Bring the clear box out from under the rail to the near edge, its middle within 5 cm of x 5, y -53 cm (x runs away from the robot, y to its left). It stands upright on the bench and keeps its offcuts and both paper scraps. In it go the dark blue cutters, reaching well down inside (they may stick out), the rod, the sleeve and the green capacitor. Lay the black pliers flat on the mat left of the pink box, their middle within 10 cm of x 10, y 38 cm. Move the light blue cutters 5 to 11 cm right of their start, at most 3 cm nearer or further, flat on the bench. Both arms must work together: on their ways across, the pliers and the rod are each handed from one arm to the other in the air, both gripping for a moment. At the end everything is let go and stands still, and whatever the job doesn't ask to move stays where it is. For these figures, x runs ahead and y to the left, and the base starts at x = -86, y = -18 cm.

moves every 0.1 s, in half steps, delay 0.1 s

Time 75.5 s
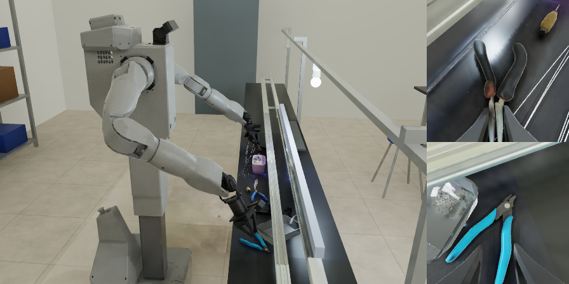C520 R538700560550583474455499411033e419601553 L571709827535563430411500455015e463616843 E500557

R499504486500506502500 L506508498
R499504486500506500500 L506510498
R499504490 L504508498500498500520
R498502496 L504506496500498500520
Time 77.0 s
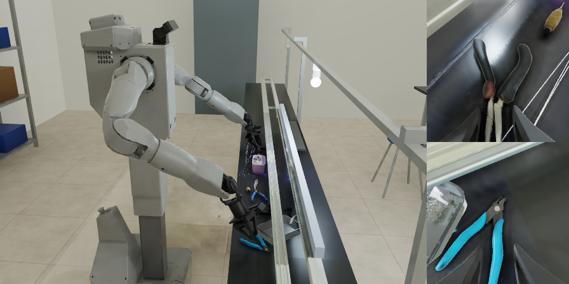C520 R538701557549583472451499413033e419602553 L572711826535562430411500455033e465618841 E500557

R502532500
R502528504
R500522500
R498520498
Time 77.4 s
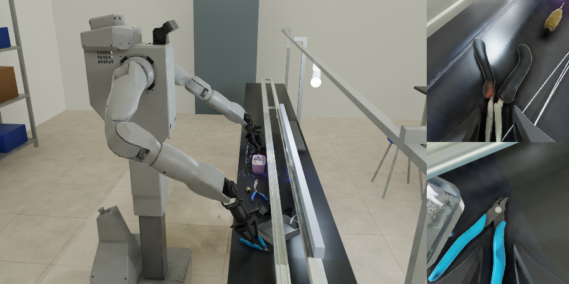C520 R539706557549583472450500413033e421605555 L572711826535562430411500455033e465618841 E500557

R498518498
R498512500
R498512500
R500514500
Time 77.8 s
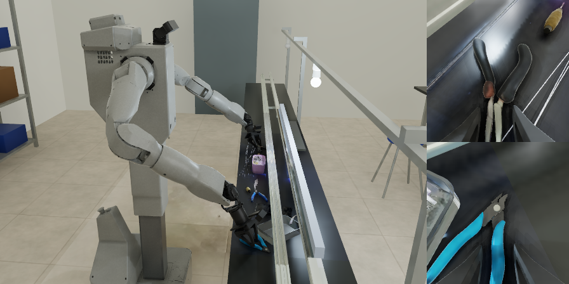C520 R539709557549583472450500413033e421607555 L572711826535562430411500455033e465618841 E500557

R498512500
R498508502
R498504502
R500500500500500500467
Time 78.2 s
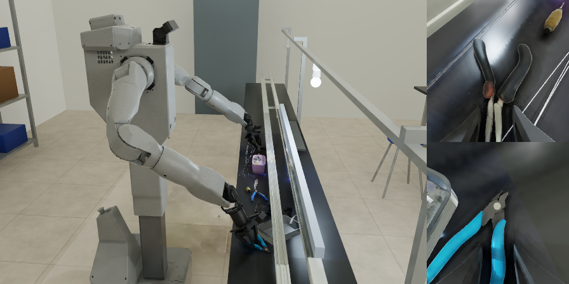C520 R539710557549583472450500413033e422608556 L572711826535562430411500455033e465618841 E500557

R500500498500500500467
R498500498500498500481
R500500500500498500487
R500500498500500502487
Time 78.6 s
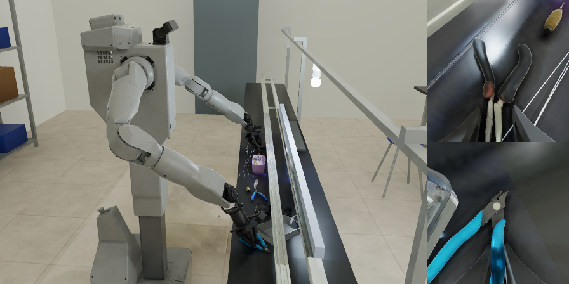C520 R539711557549583472450500413014e422608556 L572711826535562430411500455033e465618841 E500557

R498500500500500502487
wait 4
R494482498 L496480506
R490466497 L493462513
R485468483 L489448511504502500500
R481472467 L486442523508500501500
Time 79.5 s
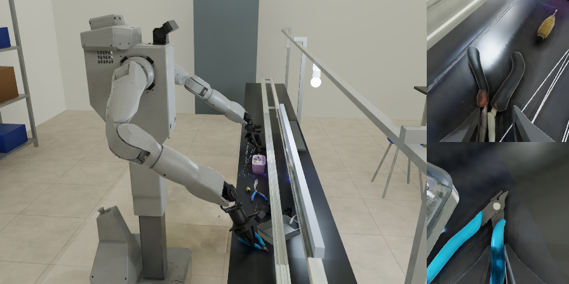C520 R537709557548583472451500413014e421606555 L571708824534562429410499456033e463616843 E500557

R482482449 L479442520514504503500
R481490437 L476446506520508504500
R494492430 L473452492523510506500
R505492435 L475456490521508506500
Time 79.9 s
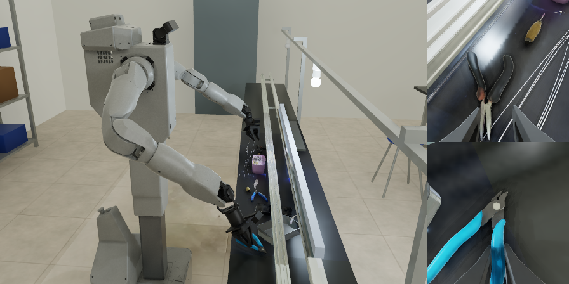C520 R533707547548584473451500413014e418601553 L567698824528572436408500460033e458606851 E500557

R511492457 L484466495514506505500
R516494473 L484470497512506505500
R518498478 L484476499514504505500
R517500481 L484476495512504503500
